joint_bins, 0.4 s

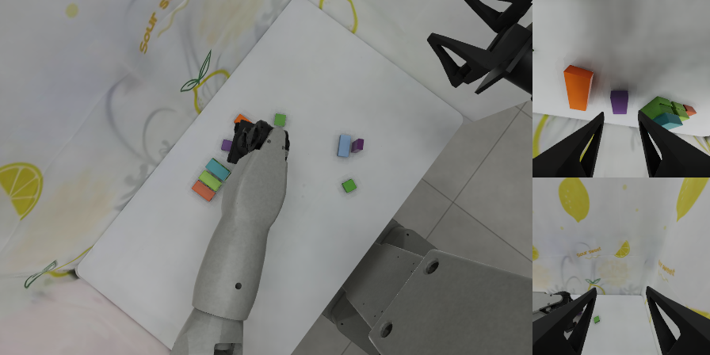R joints 37 -3 -29 154 -20 -35 12, 354 -328 437, 99 1 -11, 1 -100 0, 74. L joints 48 19 -85 -84 -61 5 79, 542 -44 44, 34 15 -93, -40 92 0, 51. Camera 406 17 839, 4 -6 -100, -79 -61 0

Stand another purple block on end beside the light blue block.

128 128 128 128 128 128 128 212 126 124 119 135 111 139 122 146
